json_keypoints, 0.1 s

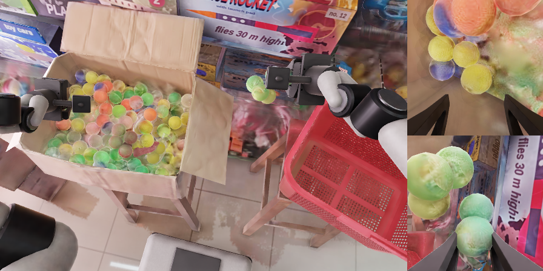R 543 -132 991, 49 47 -74, 79 13 60, 32. L 442 431 851, 62 5 -78, -78 -10 -62, 57. Camera 115 -45 1558, 39 11 -91, 24 -97 -1
{"right": {"points": [484.4, -188.2, 1079.3, 522.4, -135.2, 975.3, 563.0, -128.3, 1006.5]}, "left": {"points": [367.5, 424.8, 945.1, 411.8, 427.3, 827.2, 471.6, 435.0, 874.8]}}

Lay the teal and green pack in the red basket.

{"right": {"points": [461.5, -286.2, 1090.1, 507.8, -255.4, 983.3, 525.5, -257.5, 992.2]}, "left": {"points": [367.6, 424.8, 945.3, 411.4, 427.3, 827.0, 472.2, 435.0, 875.4]}}
